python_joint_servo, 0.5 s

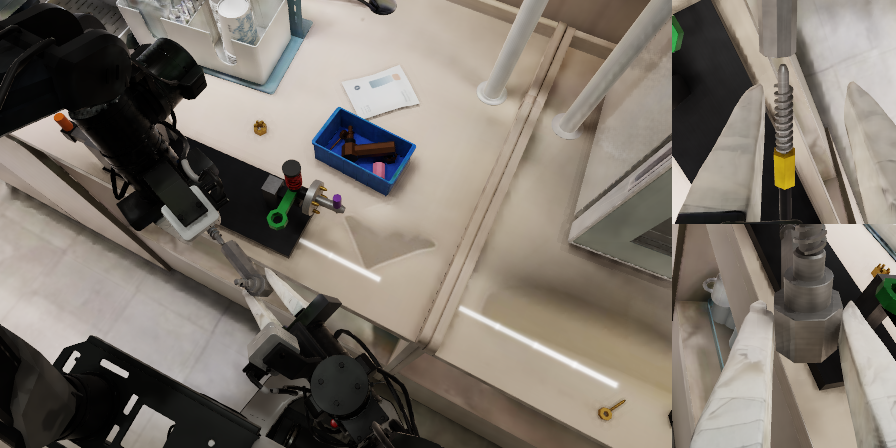R joints 63 143 -49 -85 2 -23, 245 172 110, 42 90 -15, 86 -33 39, 28. L joints -3 112 -84 69 -20 111, 270 262 173, -9 -30 -95, -92 39 -4, 39. Camera 145 13 695, 35 17 -92, 44 -90 0
right.servo_j([1.095, 2.496, -0.855, -1.478, 0.038, -0.409])
right.gripper.move(0.028)
left.servo_j([-0.051, 1.959, -1.474, 1.213, -0.349, 1.944])
left.gripper.move(0.039)

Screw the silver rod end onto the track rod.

right.servo_j([1.096, 2.499, -0.854, -1.472, 0.044, -0.412])
right.gripper.move(0.000)
left.gripper.move(0.040)
